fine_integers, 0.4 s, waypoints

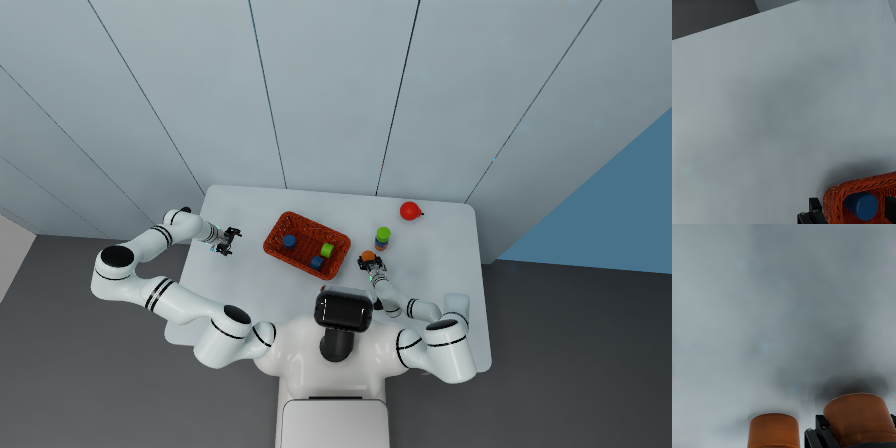R 406 -113 31, 73 16 -66, -22 98 0, 51. L 350 369 233, 27 -13 -96, 86 -41 30, 61. Camera -123 7 1336, 46 1 -89, 6 -100 2
40606,-11346,3105,-2484,22865,1146,5090,35035,36938,23345,24370,15333,2371,6060

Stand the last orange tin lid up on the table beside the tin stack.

40606,-11346,2305,-2556,22867,1142,1525,35028,37004,23365,24259,15382,2307,6197
